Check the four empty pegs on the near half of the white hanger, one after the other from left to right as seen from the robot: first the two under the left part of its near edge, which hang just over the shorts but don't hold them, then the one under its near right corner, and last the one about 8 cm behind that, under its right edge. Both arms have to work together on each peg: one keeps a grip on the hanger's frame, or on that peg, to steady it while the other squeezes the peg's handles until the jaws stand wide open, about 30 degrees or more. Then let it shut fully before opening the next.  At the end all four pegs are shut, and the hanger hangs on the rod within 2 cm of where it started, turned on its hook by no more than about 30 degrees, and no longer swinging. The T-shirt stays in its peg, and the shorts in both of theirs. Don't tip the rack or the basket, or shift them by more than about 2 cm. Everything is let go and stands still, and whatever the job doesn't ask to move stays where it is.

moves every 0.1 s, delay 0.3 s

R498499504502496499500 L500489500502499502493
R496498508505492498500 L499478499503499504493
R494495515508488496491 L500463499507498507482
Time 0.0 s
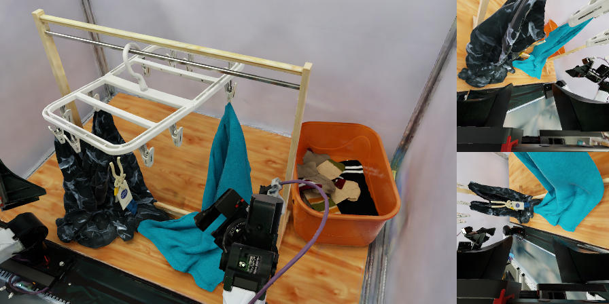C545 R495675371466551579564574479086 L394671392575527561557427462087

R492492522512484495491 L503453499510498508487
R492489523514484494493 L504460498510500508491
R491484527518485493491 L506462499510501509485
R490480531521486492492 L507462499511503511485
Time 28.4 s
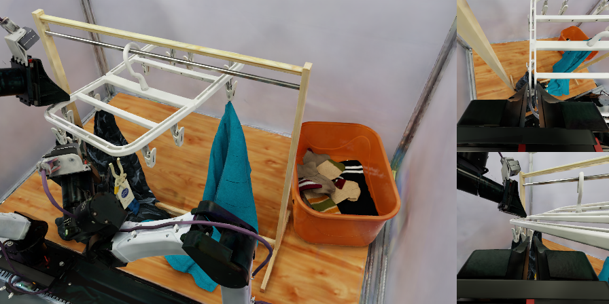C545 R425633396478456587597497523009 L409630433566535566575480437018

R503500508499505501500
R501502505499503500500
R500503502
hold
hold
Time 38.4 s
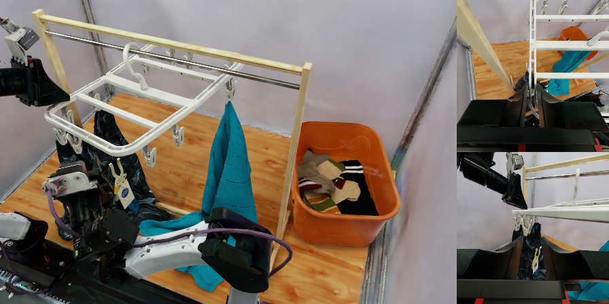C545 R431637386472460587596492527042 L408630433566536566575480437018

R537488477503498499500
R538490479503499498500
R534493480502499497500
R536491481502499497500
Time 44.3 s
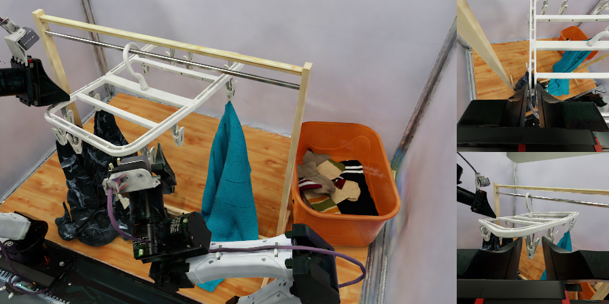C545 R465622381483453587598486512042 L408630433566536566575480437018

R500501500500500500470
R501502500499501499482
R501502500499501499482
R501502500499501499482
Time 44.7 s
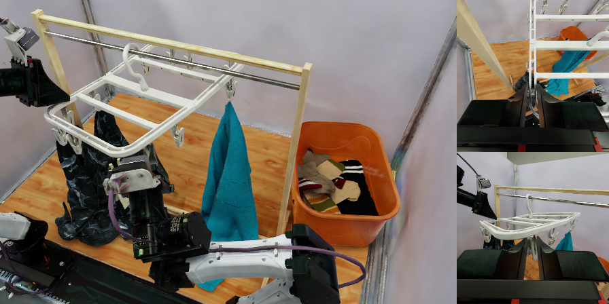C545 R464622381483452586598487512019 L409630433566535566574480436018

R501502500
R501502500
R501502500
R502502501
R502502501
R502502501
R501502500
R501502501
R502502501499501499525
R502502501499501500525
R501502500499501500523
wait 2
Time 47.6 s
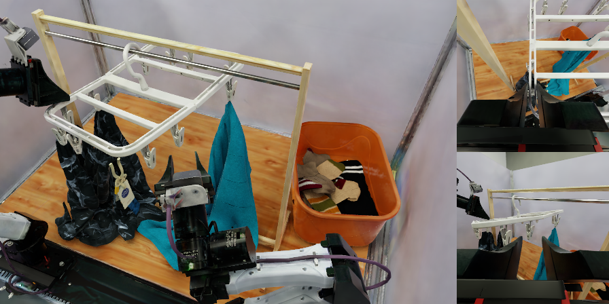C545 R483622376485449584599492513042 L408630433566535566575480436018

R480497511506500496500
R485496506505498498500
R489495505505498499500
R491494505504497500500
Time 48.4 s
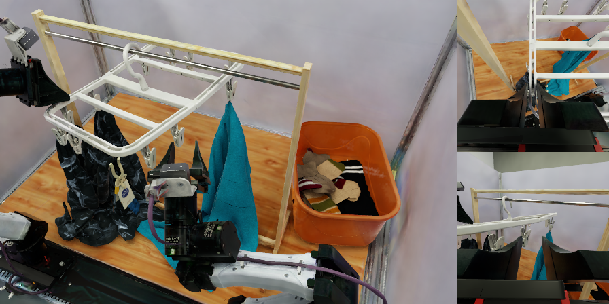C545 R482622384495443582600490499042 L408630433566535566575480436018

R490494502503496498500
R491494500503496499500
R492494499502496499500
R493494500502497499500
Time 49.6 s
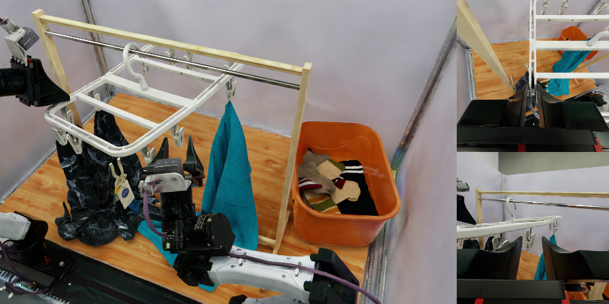C545 R478622386491442581599487502042 L408630433566535566575480437018

R502499500
R502499500
R502499500
R502500500
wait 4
R498501507
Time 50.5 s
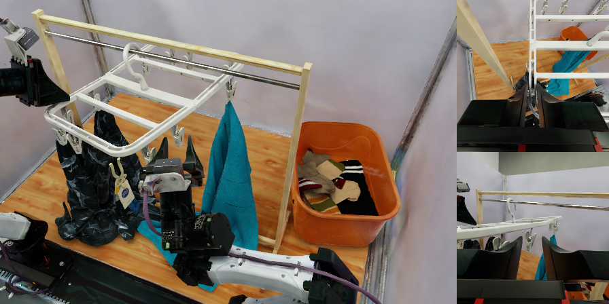C545 R479621386491441581599488502042 L408630433566535566575480437018

R497501513
R495501516
R491501513500498498500
R488502510500496497500
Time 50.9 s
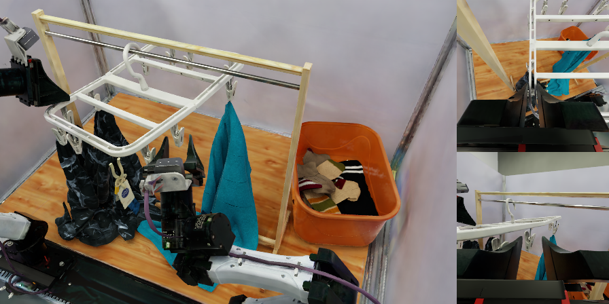C545 R480621386493441581599490501042 L408630433566535566575480437018

R489502509500496497500
R491501510500496497500
R492500510500497498500
R493500509500497498500
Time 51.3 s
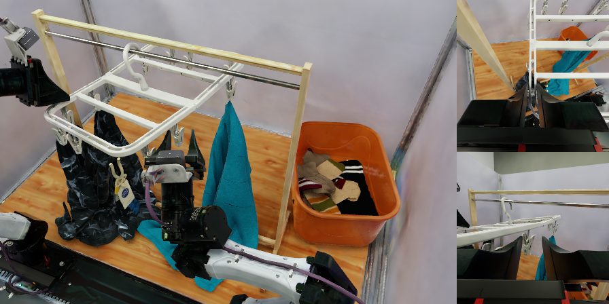C545 R479622391495441581599490499042 L408630433566535566575480437018

R492501508500497498500
R492502505499497498500
R493501503499497498500
R494500501500497498500
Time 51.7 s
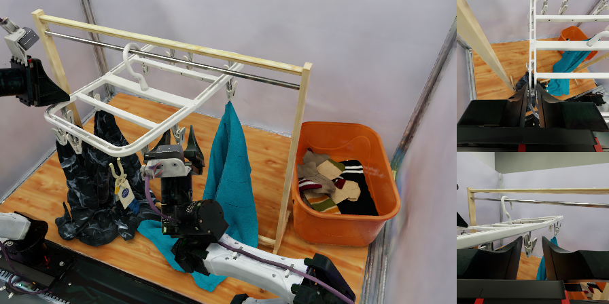C545 R479622394494441581599489500042 L408630433566535566575480437018

R495500501
R496501501
R496501500
R497501500
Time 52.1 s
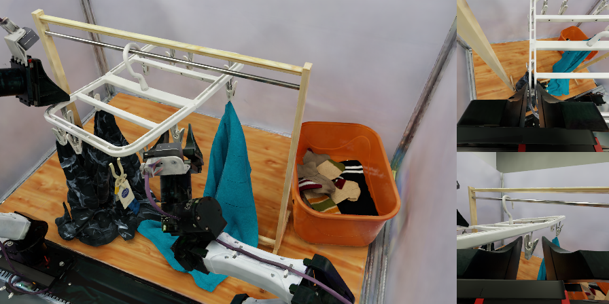C545 R478622395493442581599489501042 L408630433566535566575480437018

R498501500
hold
hold
hold
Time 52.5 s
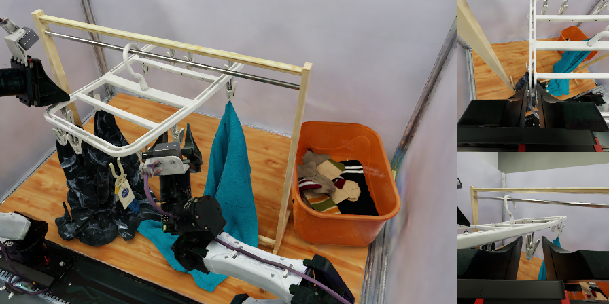C545 R477622395491442581599487502042 L408630433566535566575480437018

hold
hold
R501499499500501500460
R501500500500501500460
R501500500500501500470
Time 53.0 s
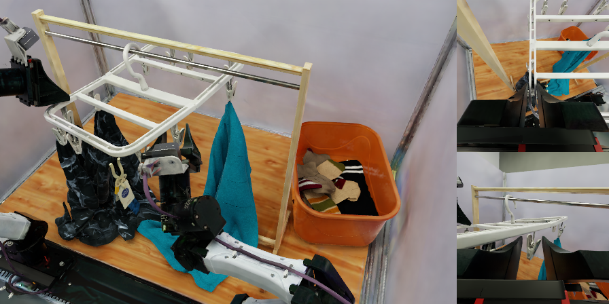C545 R477622395490442581599487503042 L408630433566535566575480437018

R504501501499502501480
R503501500499502501480
R503501500499502501480
R503501500
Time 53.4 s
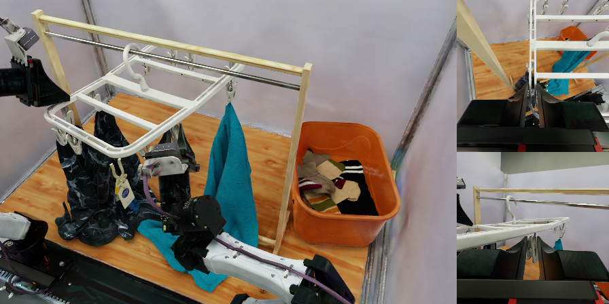C545 R476622395489441580599487504021 L409630433567535566574480436018

R504501501
R504501501
R503501500
R503500500
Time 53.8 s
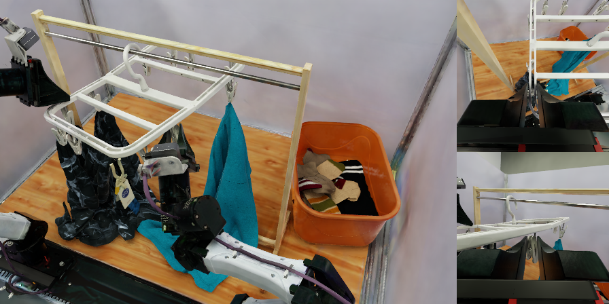C545 R476622395489441580599486504021 L409630433567535566574480436018

R503500500
R503500500
R503500500
R504500500499501501526
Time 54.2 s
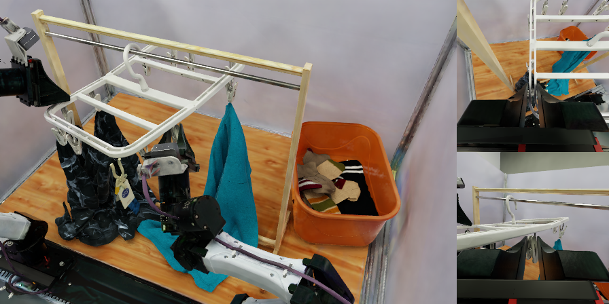C545 R476622395489441580599486503021 L409630433567535566574480436018

R505500500499501501526
R506498499499501501524
R501495497
R497495497502497498500
R494496498502496497500
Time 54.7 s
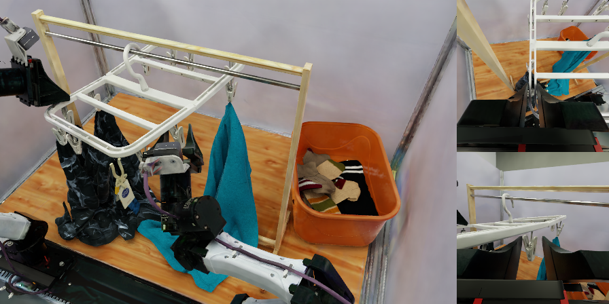C545 R478622395493443582599488500044 L409630433566535566574480436018

R492497499502496497500
R491498500502496497500
R490498500502496496500
R490498500502496496500
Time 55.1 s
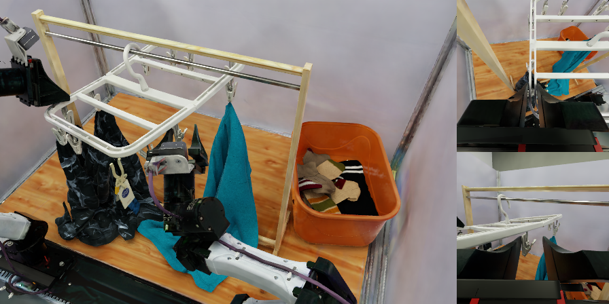C545 R481622395496443582600490498045 L409630433566535566574480436018

R489498500502496496500
R490498499502496497500
R492498499501496498500
R494499500501497499500
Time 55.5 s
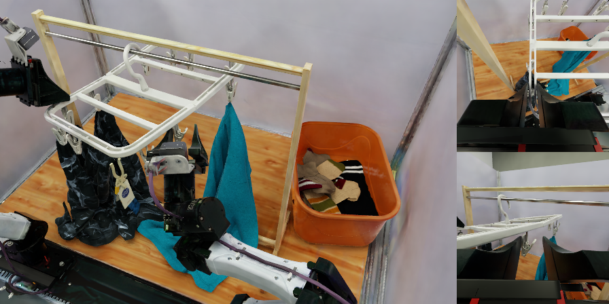C545 R480622395495443582599490499045 L409630433566535566574480436018

R497499500
hold
hold
hold
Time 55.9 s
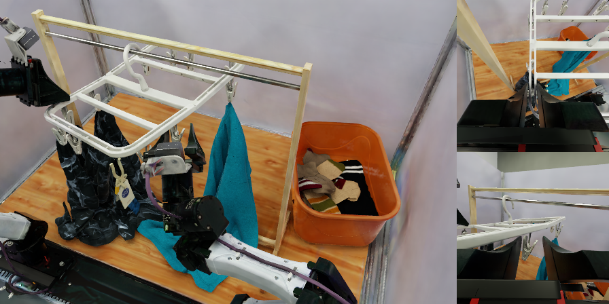C545 R478621395491442581599487502045 L409630433566535566574480436018

hold
hold
R501500499500501500460
R501500498500501500460
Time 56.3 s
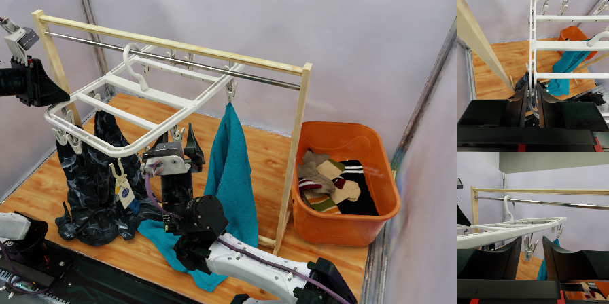C545 R478621394490442581599487503045 L409630433566535566574480436018

R502500498500501500467
R504501499499502501489
R504501499499502500489
R504501499499502500489
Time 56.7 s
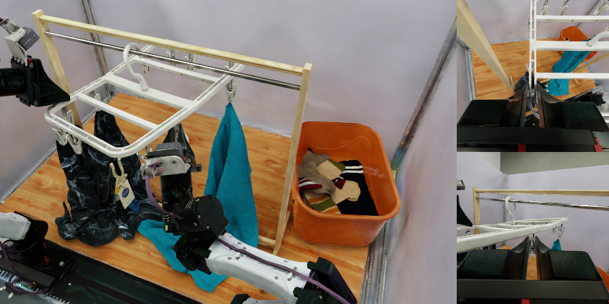C545 R477621394489441580599487504012 L409630433566535566574480436018

R504501499
R504501499
R504501499
R504501500
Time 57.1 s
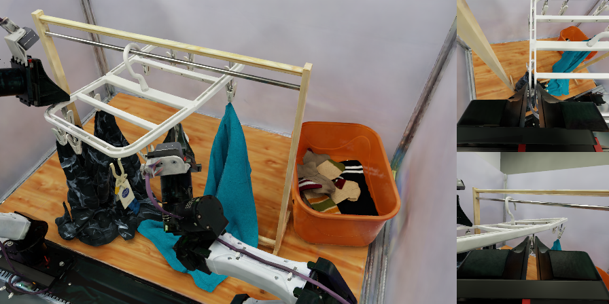C545 R477621394489441580599487504012 L409630433566535566574480436018

R504501500
R504501500
R504501500499502501532
R504501500499502501532
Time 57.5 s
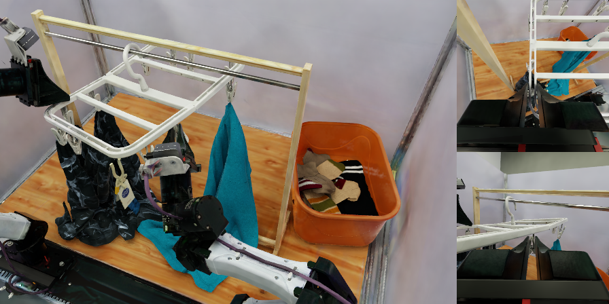C545 R477621394489441580599486504012 L409630433566535566574480436018

R503501500500501501528
R498500500
R495500501
R494501501
R494501501
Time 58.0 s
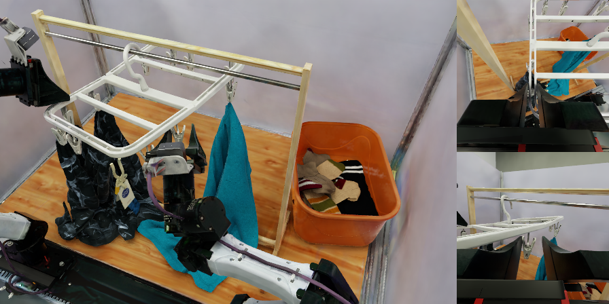C545 R480621394493442581599488500043 L409630433566535566574480436018

R495501495 L500500500500501500514
R496501487 L500500500500500500511
R498500479 L501500500500501500526
R502502475 L502497500501502499517
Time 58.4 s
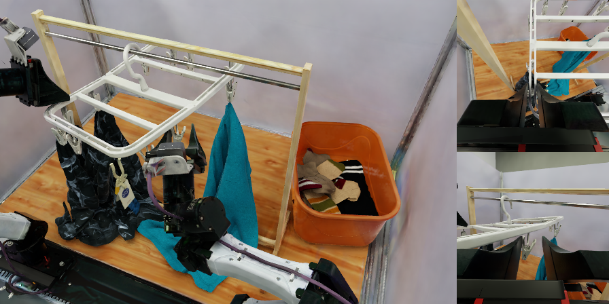C545 R479621394493442581599488501043 L409630433566535566574480436018

R508504475499503499500 L502491500502502499512
R511506476498505499500 L500485500
R511507485498505499500 L496476496502502498500
R510508493498506499500 L493471493502502498500
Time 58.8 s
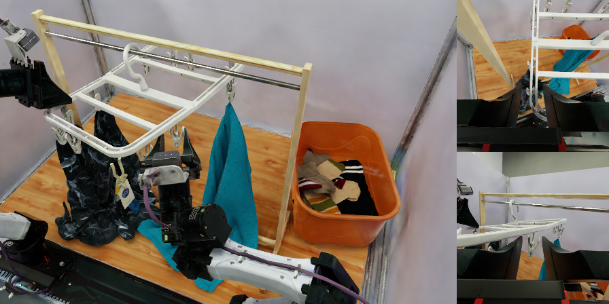C545 R477620388488440579599488506043 L408631433565537567576480438045

R509508500498506498500 L492474488501503498500
R505508502497504498500 L497484487500505499500
R502508502497502497500 L498490486499505499500
R499509502497501496500 L499492486499506499500
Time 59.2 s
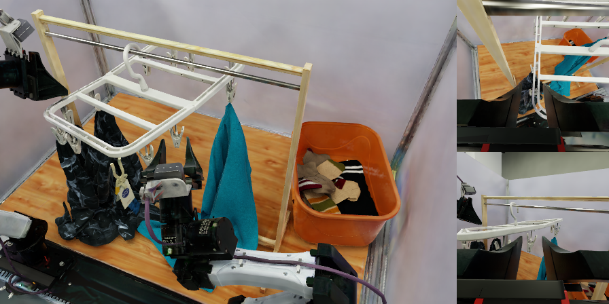C545 R479619382491439579599491504043 L405624434563536569577481440045

R497508502498501496500 L498490488500505499500
R498505501499501497500 L499489488501505498500
R498503501 L501489487501505498500
R498501500 L500490487501505498500
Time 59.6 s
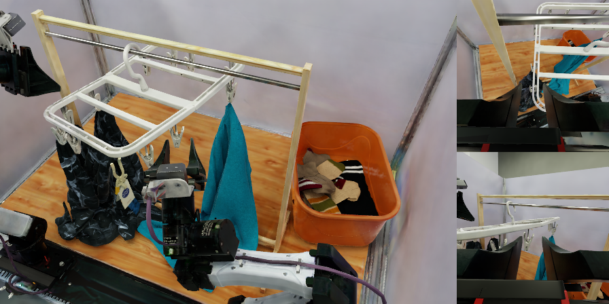C545 R480620382492440580599490502043 L403622433563537569577481440045

R498501500 L500488488501505498500
L501491490501504498500
L504494491500505499500
L505497492500505499500
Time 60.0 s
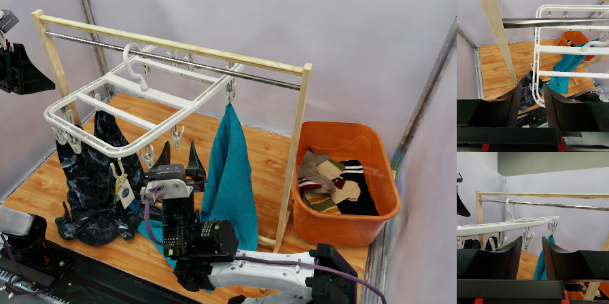C545 R480621382492441580599488501043 L401619431563536569577481439045

L505496493501505498500
L505496493501504498500
L505496494501504498500
L504496495501503498500
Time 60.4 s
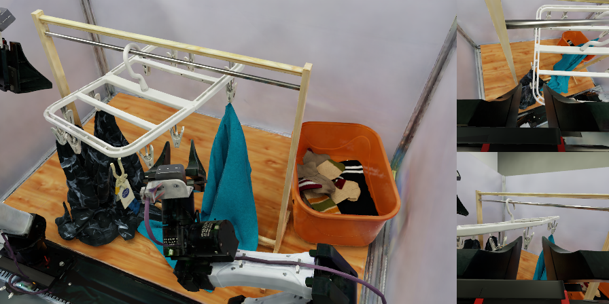C545 R480621382492441580599488501043 L401619431563537568577481439045

L503497496
L502497496
L500498499
hold
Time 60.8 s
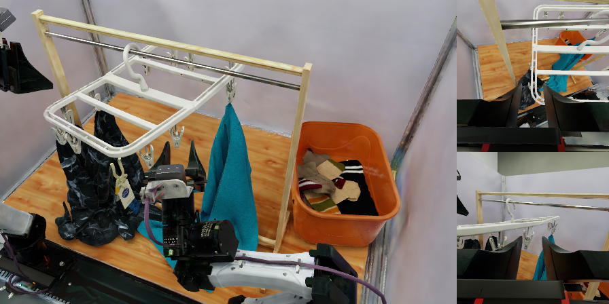C545 R480621382492441580599488501043 L402618430566536566575480437045

hold
hold
hold
hold
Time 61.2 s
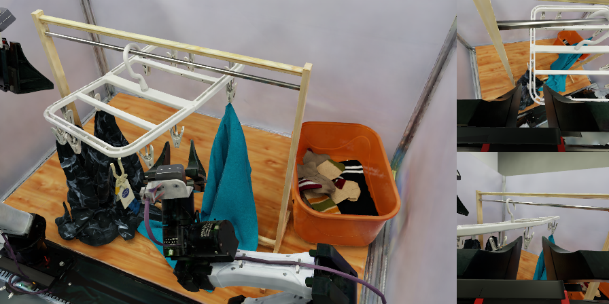C545 R480621382492441580599488501043 L402618429567536565574479436045

hold
hold
hold
hold
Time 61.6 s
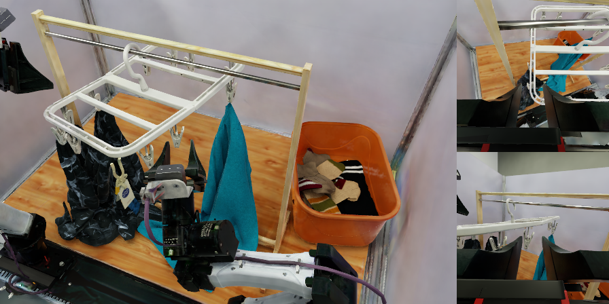C545 R480621382492441580599488501043 L402618429567536566574479436045

hold
hold
hold
hold
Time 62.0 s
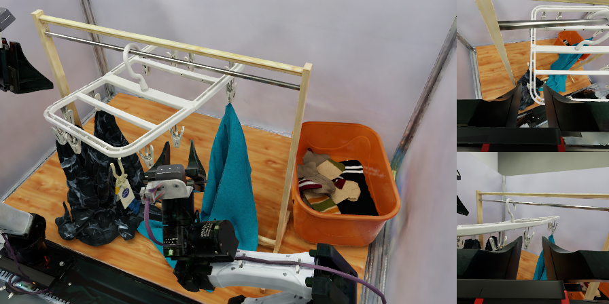C545 R480621382492441580599488501043 L402618430566536566574479436045

hold
hold
hold
hold
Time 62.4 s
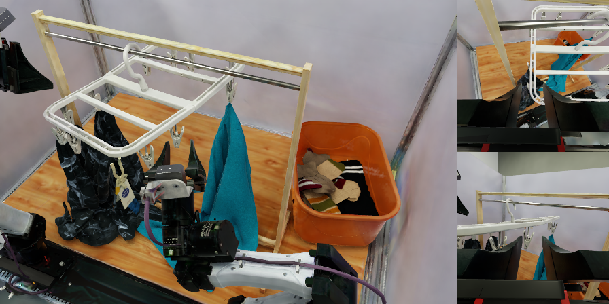C545 R480621382492441580599488501043 L402618429566536566574479436045

done
